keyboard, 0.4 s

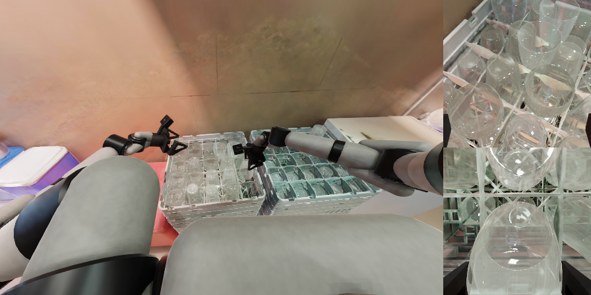R 129 547 424, -26 96 -4, -12 1 99, 57. L -193 444 478, 70 53 48, 58 -1 -82, 89. Base. Camera 1410, 0 71 70, 100 0 0

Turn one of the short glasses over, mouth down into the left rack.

R> d4 f36 w3 l1 x41
